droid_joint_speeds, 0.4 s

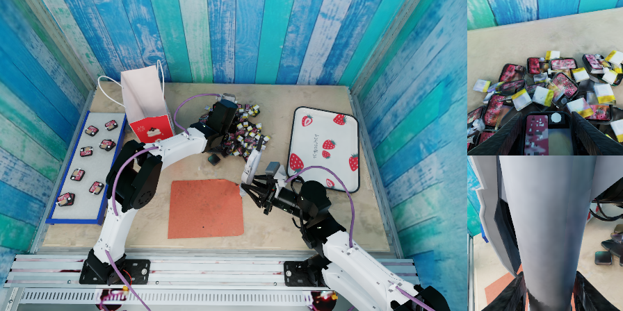R joints 27 52 13 31 -35 10, 221 -86 187, 47 88 -12, 84 -48 -25, 32. L joints -37 132 100 -5 -23 -15, 533 -17 86, 82 -13 -56, -17 -98 -2, 37. Camera -45 -38 839, 47 -1 -88, 1 -100 2

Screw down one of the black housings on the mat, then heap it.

[0.00, -0.01, 0.02, -0.04, 0.00, -0.01, 1.00, 0.00, 0.00, -0.01, 0.01, -0.02, 0.01, 0.62]
